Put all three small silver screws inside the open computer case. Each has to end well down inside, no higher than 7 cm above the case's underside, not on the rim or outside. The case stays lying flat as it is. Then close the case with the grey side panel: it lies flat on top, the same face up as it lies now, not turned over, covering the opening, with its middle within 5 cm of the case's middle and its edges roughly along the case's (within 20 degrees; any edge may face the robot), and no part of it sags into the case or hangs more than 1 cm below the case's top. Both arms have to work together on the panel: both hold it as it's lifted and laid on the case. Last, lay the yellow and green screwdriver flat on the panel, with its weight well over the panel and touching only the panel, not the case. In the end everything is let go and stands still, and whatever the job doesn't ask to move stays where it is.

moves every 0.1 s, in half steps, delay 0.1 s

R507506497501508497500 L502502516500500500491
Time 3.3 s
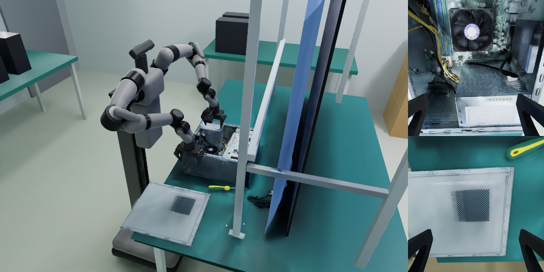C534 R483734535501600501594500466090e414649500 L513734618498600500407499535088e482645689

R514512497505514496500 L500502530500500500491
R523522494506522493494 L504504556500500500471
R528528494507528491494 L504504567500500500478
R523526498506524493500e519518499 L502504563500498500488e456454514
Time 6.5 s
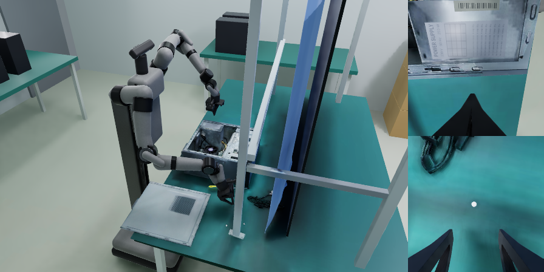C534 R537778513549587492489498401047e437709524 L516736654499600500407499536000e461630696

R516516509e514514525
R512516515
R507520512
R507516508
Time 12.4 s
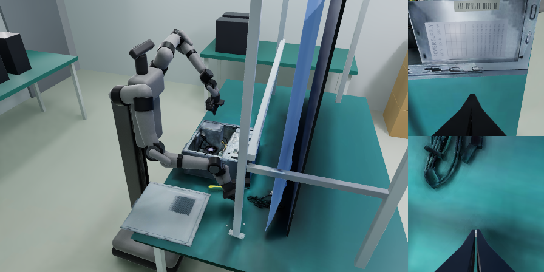C534 R541777517546588496495499400002e443707527 L516736654499600500407499536000e461630696

R484420536493468511500
R484408542494464513500
R480408539492464514500
R476414545492464514500
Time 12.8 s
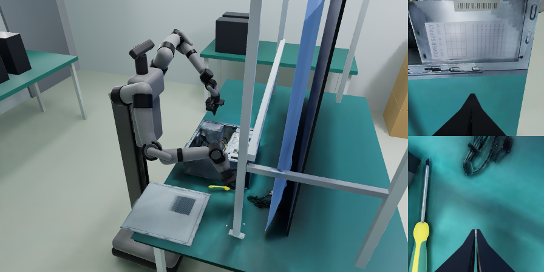C534 R536759527536593501522493403002e443699519 L516736654499600500407499536000e461630696

R476420550492464514500
R471432554493464515500
R470436558493464515500
R471448560496470512500
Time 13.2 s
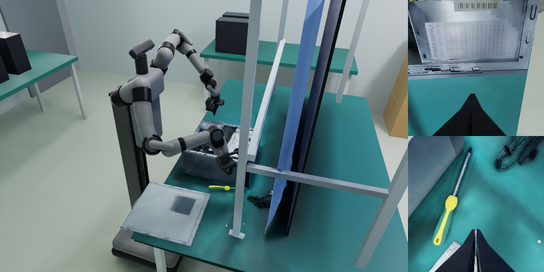C534 R531748537526597503543491410002e445689515 L516736654499600500407499536000e461630696

R473458559497476510500e517454494
R469468561497480510500e516460498
R479480536495488504500
R486480537496488501500
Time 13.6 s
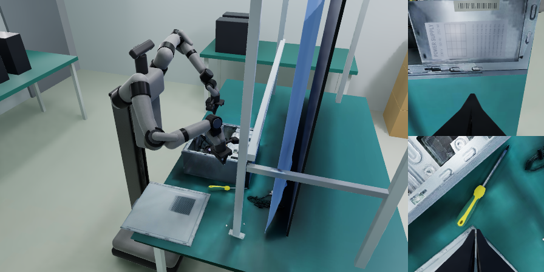C534 R524742548519598504556492418002e449681514 L516736654499600500407499536000e461630696

R475488552496484506500
R467486572496478508500e522484513
R481488552500486504500e518478508
R486486544499488503500
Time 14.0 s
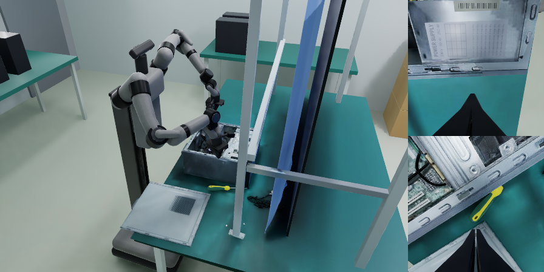C534 R518741558513599504565495424002e451680516 L516736654499600500407499536000e461630696

R482490549497486503500
R465494573496480508500
R480492550500486504500
R487488541497488503500e523476515
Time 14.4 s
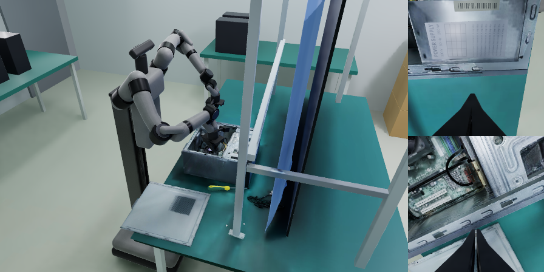C534 R513740568509600503573495432002e455677519 L516736654499600500407499536000e461630696

R476492551498486505500e527474522
R470492575498480505500
R487490550501486502500
R491494544499486503500
